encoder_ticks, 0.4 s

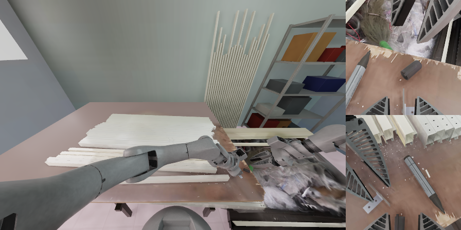R joints -96 -78 37 -88 25 -11 71, 389 -459 94, 23 44 -87, 89 -46 0, 31. L joints 3 -4 81 -83 -56 51 14, 377 -379 39, 20 -65 -73, -96 -29 0, 28. Base. Camera 52 26 652, 84 0 -54, 0 -100 0
950,1160,2465,1042,2334,1926,2859,31,2081,1997,2965,1105,1411,2633,2207,28,0,0,2048

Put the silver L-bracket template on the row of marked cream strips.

950,1160,2465,1042,2334,1926,2859,32,2081,1991,2970,1121,1413,2623,2200,30,0,0,2048
